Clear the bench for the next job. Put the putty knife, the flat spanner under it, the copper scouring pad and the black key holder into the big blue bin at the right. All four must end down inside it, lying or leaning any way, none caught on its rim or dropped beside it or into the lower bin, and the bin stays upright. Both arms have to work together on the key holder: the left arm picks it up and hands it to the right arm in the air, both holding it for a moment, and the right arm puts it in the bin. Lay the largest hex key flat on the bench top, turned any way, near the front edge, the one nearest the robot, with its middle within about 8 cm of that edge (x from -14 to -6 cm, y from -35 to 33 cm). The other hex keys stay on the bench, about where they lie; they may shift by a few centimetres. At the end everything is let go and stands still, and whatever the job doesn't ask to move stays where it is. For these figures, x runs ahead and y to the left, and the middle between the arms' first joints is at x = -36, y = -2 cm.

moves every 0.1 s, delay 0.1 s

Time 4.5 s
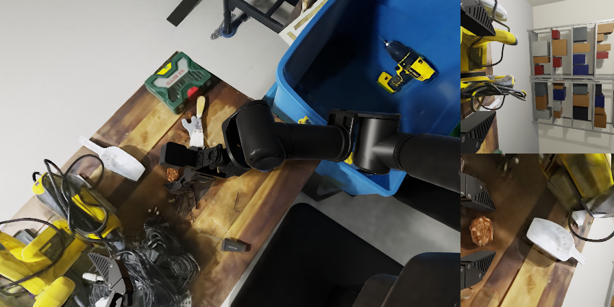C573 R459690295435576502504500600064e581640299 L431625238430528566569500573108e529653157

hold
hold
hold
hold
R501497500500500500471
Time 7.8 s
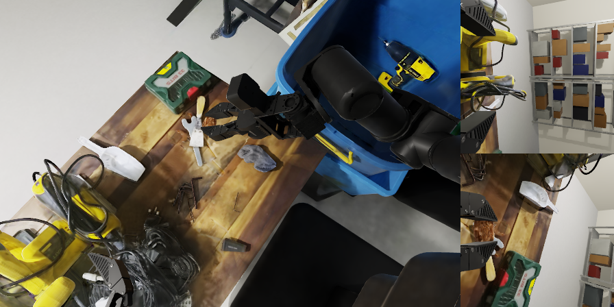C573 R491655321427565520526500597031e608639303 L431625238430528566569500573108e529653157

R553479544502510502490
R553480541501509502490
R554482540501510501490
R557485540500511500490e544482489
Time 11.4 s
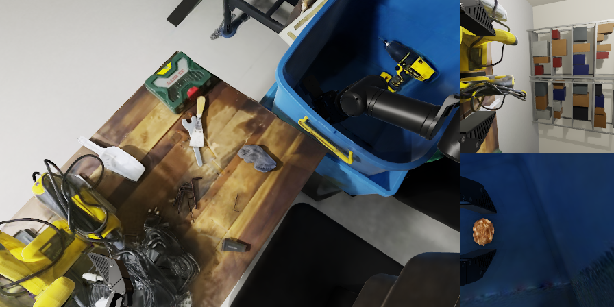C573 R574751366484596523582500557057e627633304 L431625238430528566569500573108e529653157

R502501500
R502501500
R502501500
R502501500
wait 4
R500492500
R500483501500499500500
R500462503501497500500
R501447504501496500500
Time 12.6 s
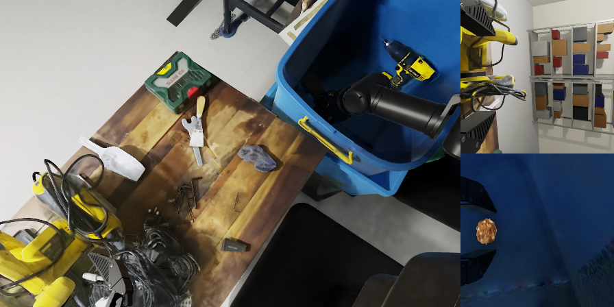C573 R575746365484596522582500558057e631631304 L431625238430528566569500573108e529653157

R501437505502495501500
R502434505502495501500
R502433503502495501500
R501433504502495501500e520481499
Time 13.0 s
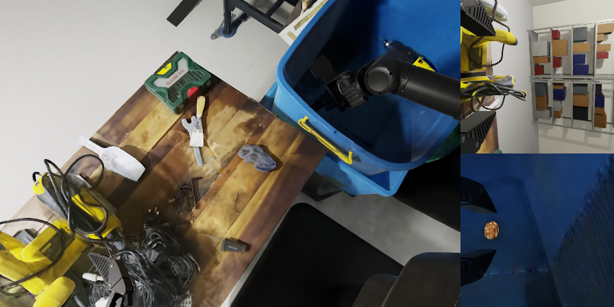C573 R575722366481596522578501563057e642621306 L431625238430528566569500573108e529653157

R500433504503495502500e517486495
R498432505505497504500
R497432504506497505500
R497433503507497506500
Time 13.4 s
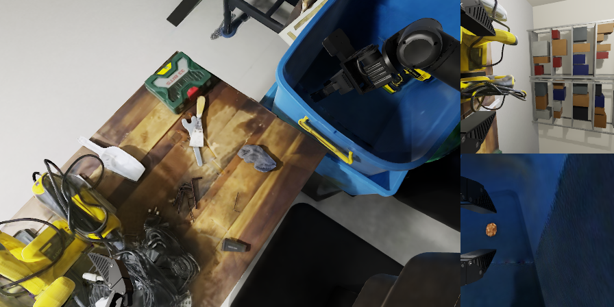C573 R575695367476594525574501567057e649615304 L431625238430528566569500573108e529653157

R496433503509497507500
R495433503510498508500
R492433502511499510500
R489433501512499511500e515492484
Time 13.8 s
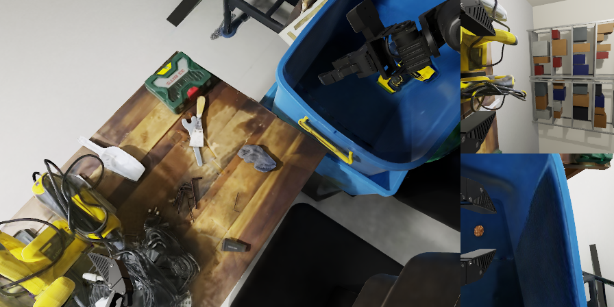C573 R573669368466587535572501569057e654613300 L431625238430528566569500573108e529653157

R478439495512499511500e511493488
R469446490512499510500
R455463481510499509494
R444475477509500508494
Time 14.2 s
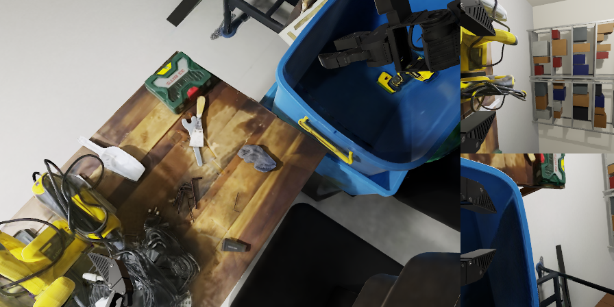C573 R561644366453572550572500569056e656612297 L431625238430528566569500573108e529653157

R438489471506499506490
R438495470504498505493
R444501473503499504492
R450503476502501503495
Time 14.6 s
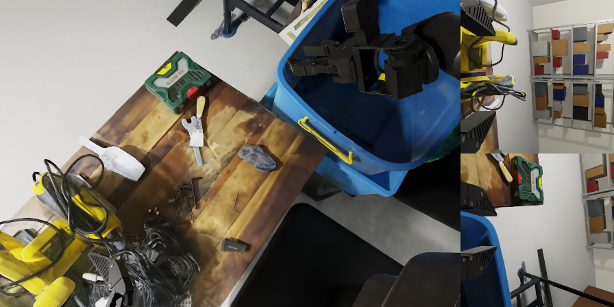C573 R541641357449565556574500568047e650615303 L431625238430528566569500573108e529653157

R456505479501502502494
R459506483501502502495e465512522
R463509487500504502495e461519515
R463510488498506503500
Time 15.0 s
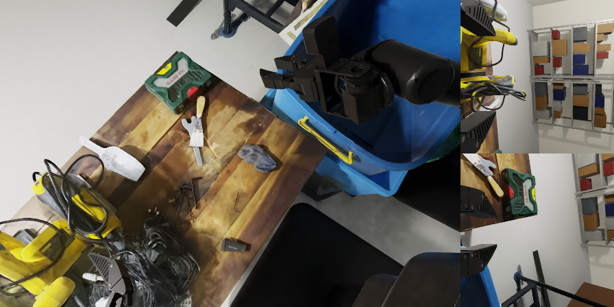C573 R523644350450563560578501563040e635620312 L431625238430528566569500573108e529653157

R459515488497509503500
R455519489496512503500
R450527488493515503500
R449531490491518503500
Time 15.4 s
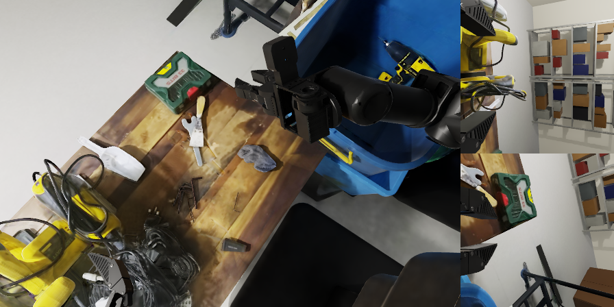C573 R508653347461565565588507546039e613633309 L431625238430528566569500573108e529653157

R452533491490518502500
R458531493491518502500
R463528495492517502505e442512466
R466528494492515501505
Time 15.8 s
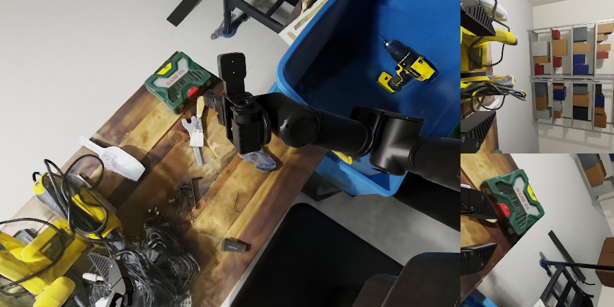C573 R493664345475571566596513523039e590642298 L431625238430528566569500573108e529653157

R473521497494512501500
R478516497495509501500
R486509498497506501500
R490505499498504500500
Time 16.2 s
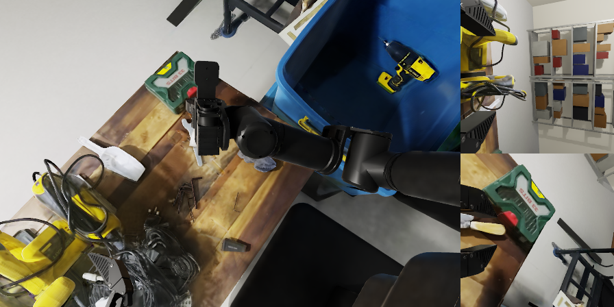C573 R483674344485576563599516505043e575642290 L431625238430528566569500573108e529653157

R495502500e495495506
R498499500e500497508
R500498502
hold
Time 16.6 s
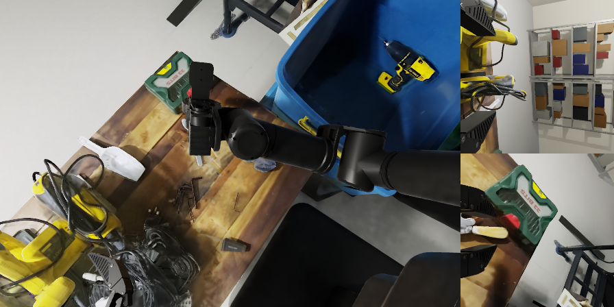C573 R482674344486577562599516503043e572641290 L431625238430528566569500573108e529653157

hold
R500503501
R499506502
R498515504
R498522505
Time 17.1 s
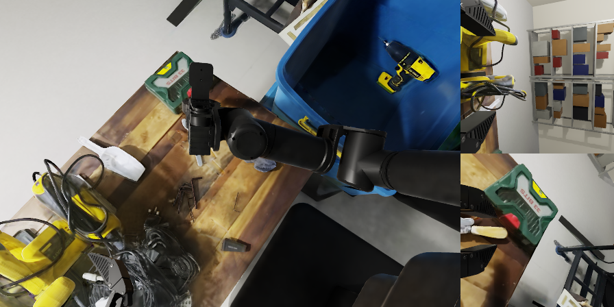C573 R481677345486576563599516503043e572641290 L431625238430528566569500573108e529653157

R499524505e502498506
R499523504e502498507
R498517505501499500495
R498514504500499500495
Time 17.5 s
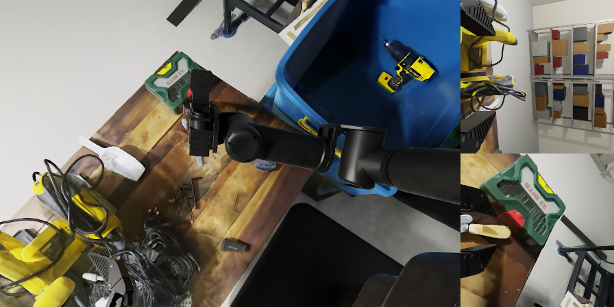C573 R480686346485577563599516504042e572640291 L431625238430528566569500573108e529653157

R500510503
R500506502
R499502501500501500461e500497506
R499500500500500500461e500497506
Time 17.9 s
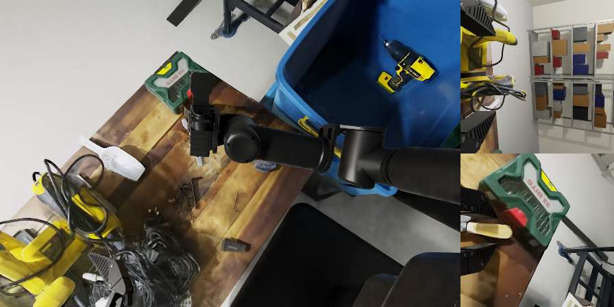C573 R480688347485577562599516503029e572640292 L431625238430528566569500573108e529653157

R501500500500499499472
R501501500500500500482
R501501500500500500482
R500501500500500500482
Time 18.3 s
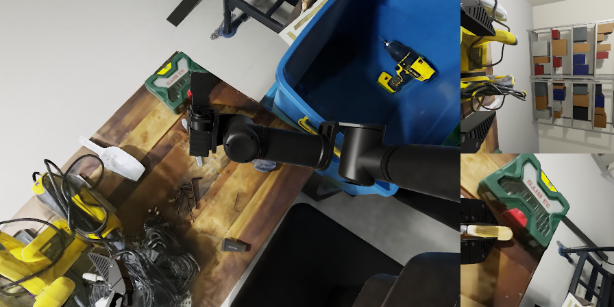C573 R480688347485577563599516504019e573640293 L431625238430528566569500573108e529653157

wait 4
R503492499501499500490
R505484499
R511464499503496500490
R516449499505493501490
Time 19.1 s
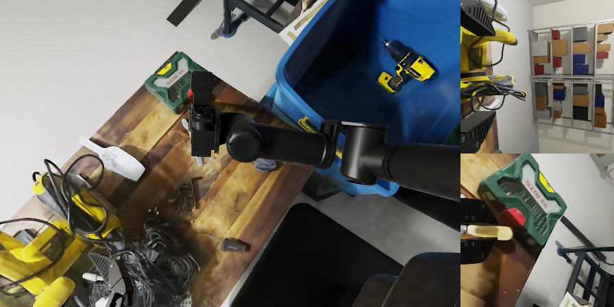C573 R482684347485576563599515505019e575640295 L431625238430528566569500573108e529653157

R525447501508488501490
R533453500508483500490
R541459501509480498490
R543459502510478499490e567485525
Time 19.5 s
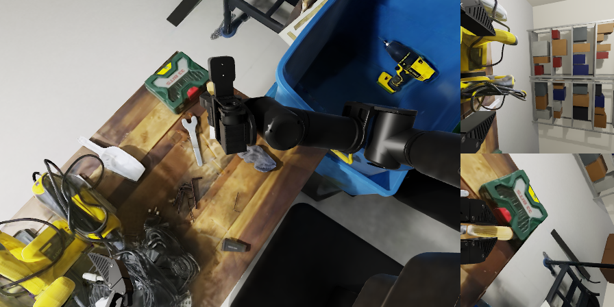C573 R492665346472570566596513526019e592638304 L431625238430528566569500573108e529653157

R545461502509478498490e572476524
R548462502509479498490
R545467505508483498490
R543475506506486497490
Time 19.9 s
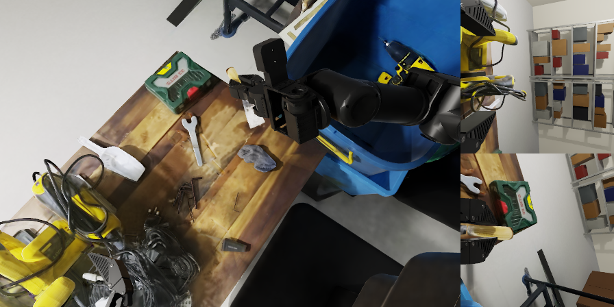C573 R509650347453563562583507555019e619627314 L431625238430528566569500573108e529653157

R536483507503490497490
R532487507502493497490
R530491507501495498490
R531492508501496498490
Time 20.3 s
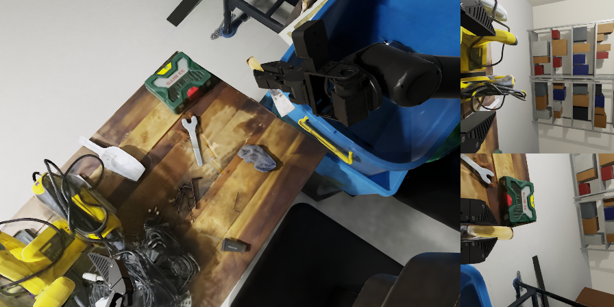C573 R522644350447562557575503567019e639611317 L431625238430528566569500573108e529653157

R535494510500496497490
R538494512500497497490
R548495519499499497490
R555498522497500496490
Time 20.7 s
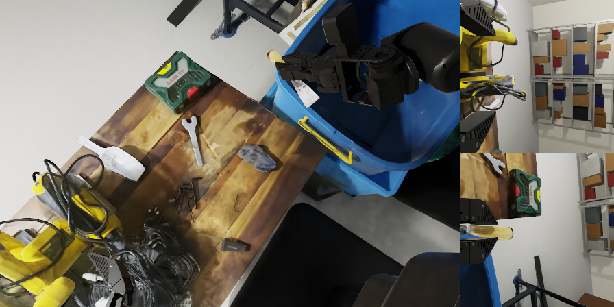C573 R536642354445565553570501571019e651609307 L431625238430528566569500573108e529653157

R562501529496502495490
R563503530495502495490
R560514531494502493490
R557524531493502492490
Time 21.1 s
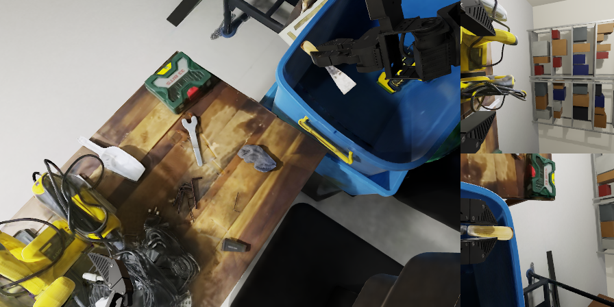C573 R559644364450573547570501572019e659608297 L431625238430528566569500573108e529653157

R547539527491502491490
R539548525491502490490
R528556520490501490490
R525559519489501490490
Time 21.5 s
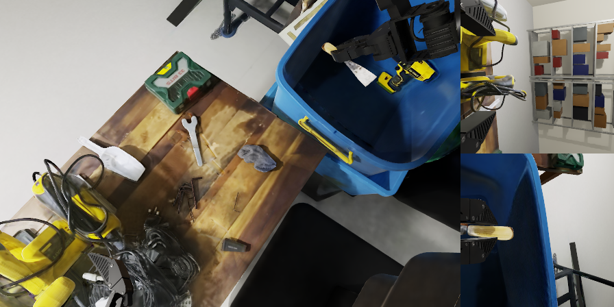C573 R577661375461583539571500570019e659605299 L431625238430528566569500573108e529653157

R521561517490501491490
R520561517492502492490
R517563514495502494490
R515563514497502495490
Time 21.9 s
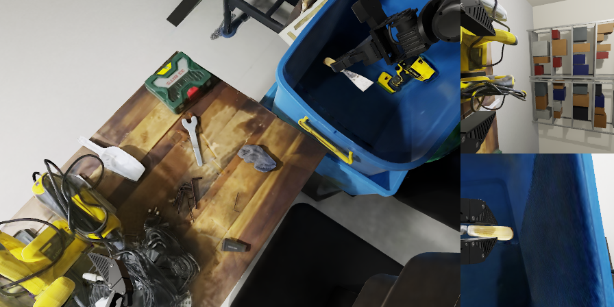C573 R586685383472591529573501568019e655603307 L431625238430528566569500573108e529653157

R512564510498503498490
R510562510500503500490e483523504
R507563507502503501490e483532496
R502563506503504503490
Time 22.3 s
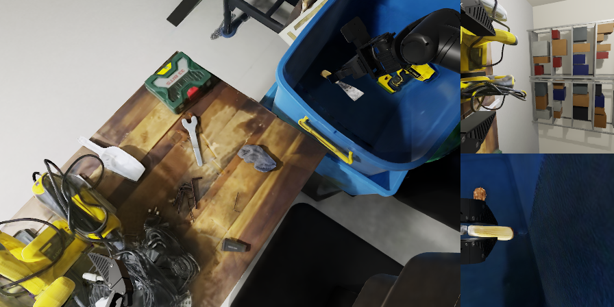C573 R592714389476592531576499564019e647610310 L431625238430528566569500573108e529653157

R501563505504504504490
R502564505504505505490
R500555504503504504490
R499545504503503503490
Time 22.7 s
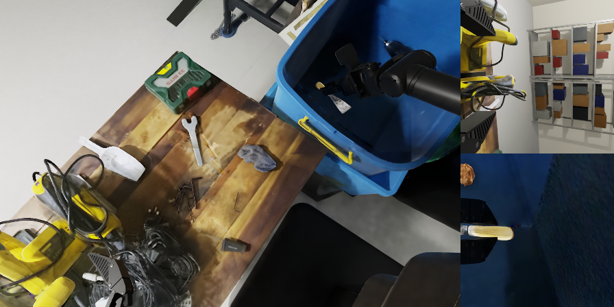C573 R594739390473589537580500560019e638624307 L431625238430528566569500573108e529653157

R497530506503502503490
R498523503502502502490
R498513504
R497508502
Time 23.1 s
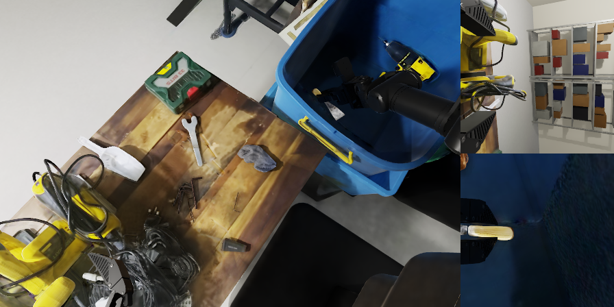C573 R594749392471587540581500558019e629631305 L431625238430528566569500573108e529653157

R497503502501501501522
R497501502500501501522
R498500501500500500520
R498498502500500500508
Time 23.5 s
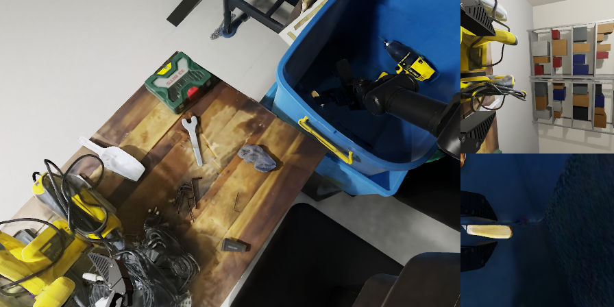C573 R594750392471587541582500557035e627632305 L431625238430528566569500573108e529653157

R498498501
R498498502
R499498502
R499498502
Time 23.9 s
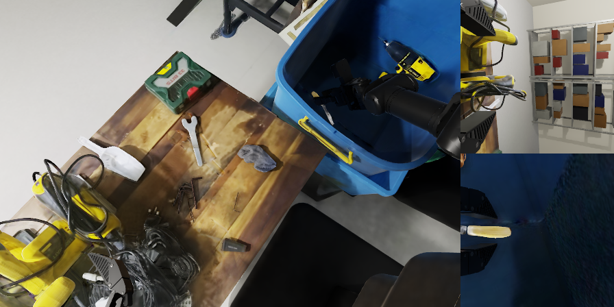C573 R594750392471587541582500557039e628631305 L431625238430528566569500573108e529653157

R499498502
R499498502
R499498502
R499499501
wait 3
R499494500
R499489499500499500500
R498475498498498498500
R498465496497497497500
R495448497497495497500
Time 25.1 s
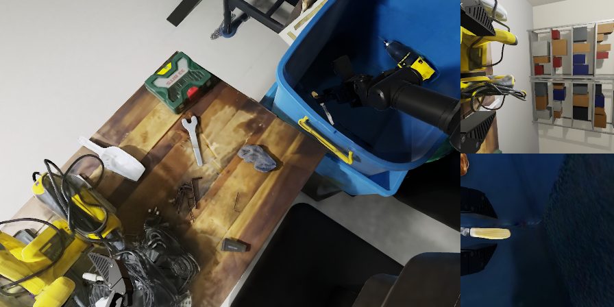C573 R592741391472588538581500559039e635626306 L431625238430528566569500573108e529653157

R497442492496495496500
R496434493496494496500
R496433492496494496500
R494432493497495497500e519472503
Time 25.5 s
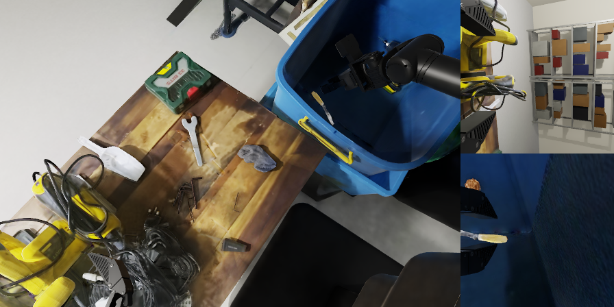C573 R591720388475592531578501563039e646614309 L431625238430528566569500573108e529653157

R492433492498495498500e515480498
R488433491501496501500
R486433490503497502500
R484435486505498504500
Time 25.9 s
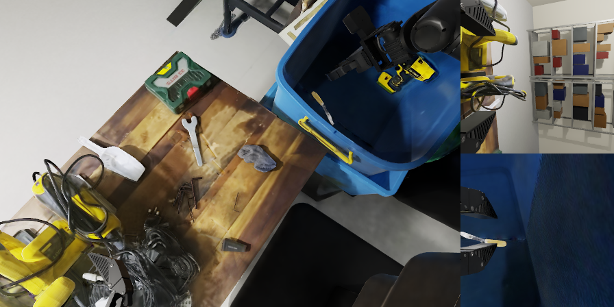C573 R587690383474593527574501568039e653606307 L431625238430528566569500573108e529653157

R481435486507498506500
R479437483509498509500
R478437483511498510500
R475441480511499510500
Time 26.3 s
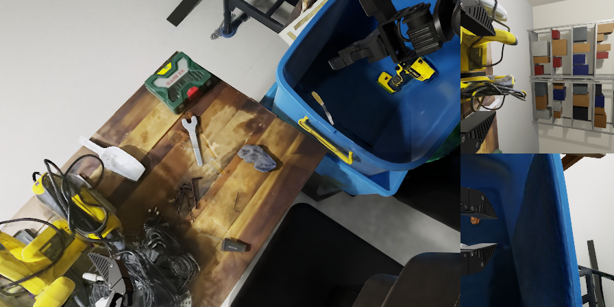C573 R578665376464586537572500570039e657608301 L431625238430528566569500573108e529653157

R470443479511499510500
R460452477510499510500e502506491
R452460475510500509500e498505498
R445477471508500507500
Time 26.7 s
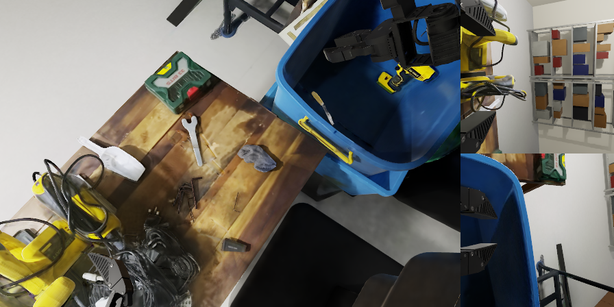C573 R564644367453574549572499569039e657611297 L431625238430528566569500573108e529653157

R438488470506499507500
R437496469504499506500
R439498471504499505500
R446502473503499503500
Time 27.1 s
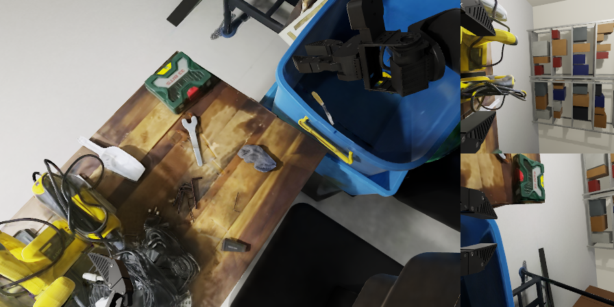C573 R540641357448565556573500568039e650614303 L431625238430528566569500573108e529653157

R453505476502500502500
R460506480501501502500e469509524
R464507482500501502500e467512519
R465509484499502501500
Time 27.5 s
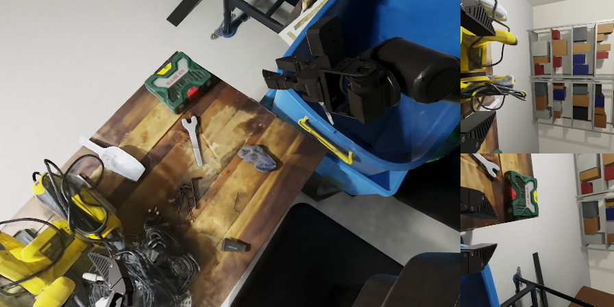C573 R525643348448563558575501566039e638617313 L431625238430528566569500573108e529653157

R466510484499503500500
R461514482498504500500
R456519479497505501500
R450528475495507500500
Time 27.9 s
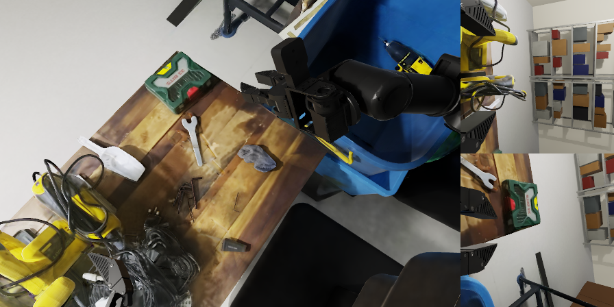C573 R513649343452564560579501561039e623625315 L431625238430528566569500573108e529653157

R448535473493509499500
R448537471491510498500
R451536473491510498500
R455533475492509498500
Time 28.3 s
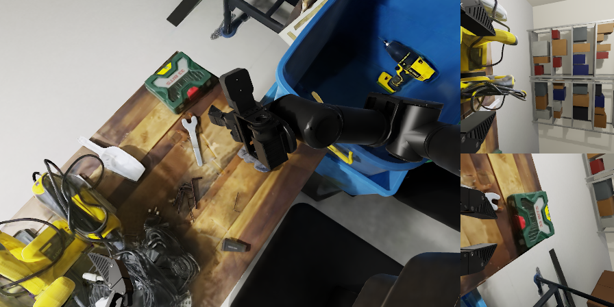C573 R495663333463571560587504549039e598638305 L431625238430528566569500573108e529653157

R460531478493508498500e450511464
R467527481494507498505e461502477
R473520487496506498505
R481513490497503499500
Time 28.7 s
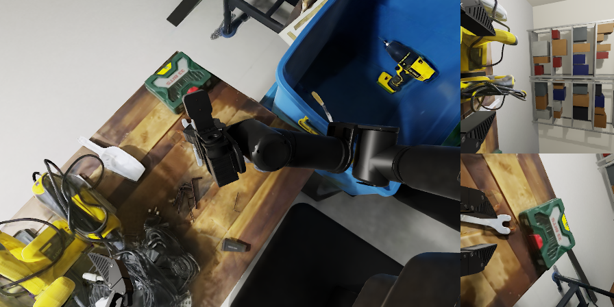C573 R479676325473578557593505538043e580642292 L431625238430528566569500573108e529653157

R488508493498502500500
R495503498
R497501498
R498499500
